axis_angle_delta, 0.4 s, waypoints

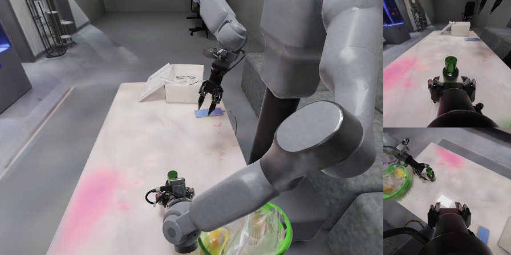R 289 -27 235, 32 20 -93, 53 -84 1, 58. L 423 211 42, 10 -78 -61, -99 -12 0, 87. Camera 396 708 713, -6 -79 -61, -100 7 0

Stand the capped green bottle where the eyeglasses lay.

right position: 0.0 0.0 0.0; rotation: 0.28 0.51 -0.81 0.1; gripper: 5.8
left position: -0.8 3.1 3.0; rotation: 0.06 -0.27 0.96 0.6; gripper: 8.7
